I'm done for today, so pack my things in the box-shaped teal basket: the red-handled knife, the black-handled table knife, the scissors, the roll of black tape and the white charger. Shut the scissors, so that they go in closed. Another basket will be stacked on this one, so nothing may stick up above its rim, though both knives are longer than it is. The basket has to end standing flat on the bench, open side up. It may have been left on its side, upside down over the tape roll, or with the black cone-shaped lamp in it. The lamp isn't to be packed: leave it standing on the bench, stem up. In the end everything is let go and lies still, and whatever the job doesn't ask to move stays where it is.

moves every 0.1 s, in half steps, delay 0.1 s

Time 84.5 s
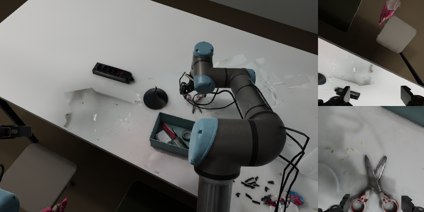C557 R544772440499600500401499488087 L400675345499588547400501496087

R500528500
R500520500500500500460
R500512500500500500460
R500506500500500500460
hold
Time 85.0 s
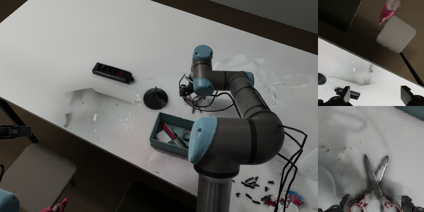C557 R544775440499600500401499488082 L400675345499588547400501496087

R500502500500500500460
R501502494498500498460
R500500500500500500500
R500500500500500500504
R500500500500500500508
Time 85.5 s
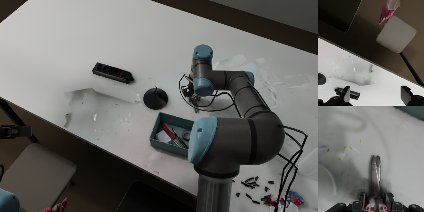C557 R544775441499600501401499488034 L400675345499588547400501496087

R500500500500500500519
R500500500500500500519
R500500500500500500512
hold
hold
